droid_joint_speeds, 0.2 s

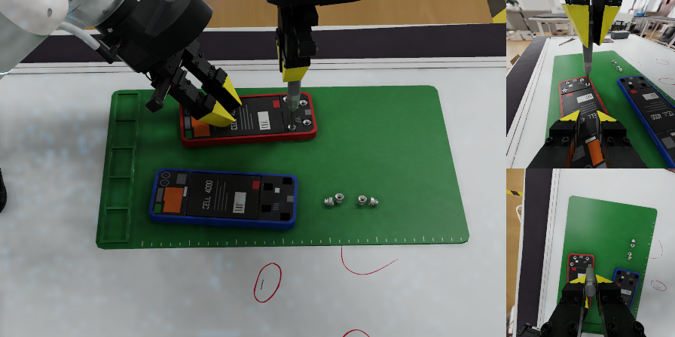R joints -114 35 -9 82 -72 24 -145, 826 -31 117, 1 -2 -100, -99 -14 0, 14. L joints 78 36 47 69 27 37 19, 847 41 42, -18 -68 -71, -97 26 -1, 25. Camera -4 29 846, 68 -1 -73, -2 -100 0

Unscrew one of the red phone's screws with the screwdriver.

[-0.04, 0.01, 0.05, 0.01, -0.02, -0.03, -0.48, 1.00, 0.00, 0.00, 0.00, 0.00, 0.00, 0.00, 0.00, 0.72]
